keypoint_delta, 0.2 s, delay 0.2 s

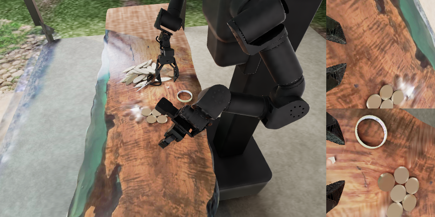R 26 865 959, 9 89 -44, -98 0 -20, 71. L 1 804 535, -42 88 24, 50 0 86, 40. Camera 917, 0 75 66, 100 0 0

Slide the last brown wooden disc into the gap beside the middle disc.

R510502566512500513507501496 L500500500498500496502500504
